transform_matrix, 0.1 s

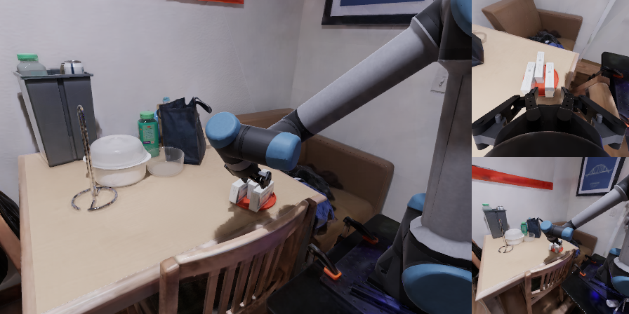R 422 123 128, 22 -63 -75, -95 -32 0, 51. Camera -61 643 526, 67 -61 -41, -65 -76 6
matrix: 0.242 -0.946 0.216 0.422 -0.707 -0.324 -0.628 0.123 0.664 -0.001 -0.748 0.128; gripper: 0.051

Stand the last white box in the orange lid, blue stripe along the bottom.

matrix: 0.244 -0.946 0.213 0.420 -0.706 -0.324 -0.630 0.132 0.665 0.003 -0.747 0.161; gripper: 0.085
